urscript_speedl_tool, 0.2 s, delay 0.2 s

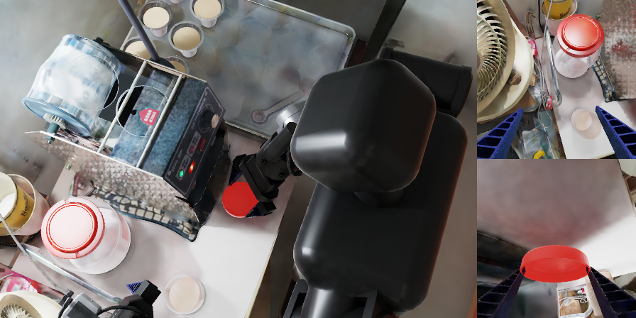R 4 1163 263, -41 87 -27, 46 -5 -89, 89. L -229 907 -1, -49 80 35, 58 0 81, 103. Camera 1221, 0 95 30, 100 0 0

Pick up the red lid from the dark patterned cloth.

speedl(in_tool([-0.013, 0.023, -0.032, -0.54, -0.14, 0.42]), a=5) # right
rq_move(61) # right
speedl(in_tool([0.000, 0.000, 0.000, 0.00, 0.00, 0.00]), a=5) # left
rq_move(0) # left
